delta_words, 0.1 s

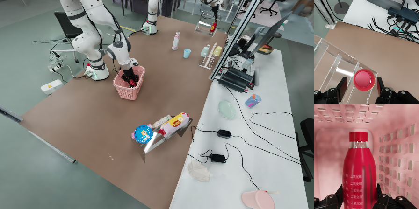R -146 798 758, 21 98 -4, 96 -21 -20, 57. L 843 666 1888, 46 89 -6, -13 0 -99, 58. Camera 884, 6 82 57, 100 -8 0

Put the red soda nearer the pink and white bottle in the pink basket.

R right 5 down 21 near 1 tipaway 0 close 40 L right 5 down 9 near 1 tipaway 0 close 3
